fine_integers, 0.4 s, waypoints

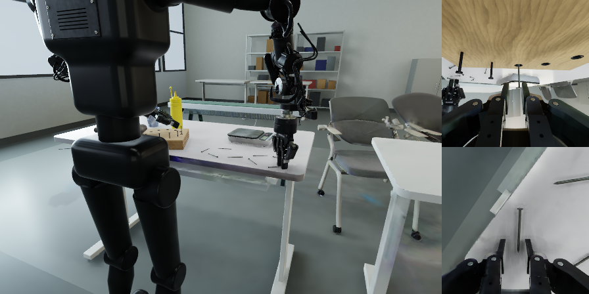R 249 -458 13, 0 0 -100, 78 63 0, 26. L 338 31 87, 41 -73 -54, 87 50 0, 19. Camera -575 -596 339, 87 39 -31, 41 -91 0
24923,-45815,1273,13480,28349,20,2584,33765,3150,8660,11097,19119,-6051,1924

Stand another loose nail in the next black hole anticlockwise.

24959,-45806,1271,13485,28332,33,0,33623,3447,10247,10936,19217,-6102,1962
